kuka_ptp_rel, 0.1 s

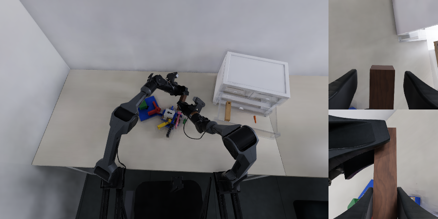R joints 25 104 -42 6 -31 56, 393 -62 127, 78 43 -45, -10 -63 -77, 24. L joints -30 134 -114 -46 51 14, 458 -72 142, 16 -70 -69, -35 -69 63, 52. Camera -93 13 992, 46 2 -89, 3 -100 -1

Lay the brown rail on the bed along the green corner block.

R: GRIP(12.4)
L: GRIP(48.3)
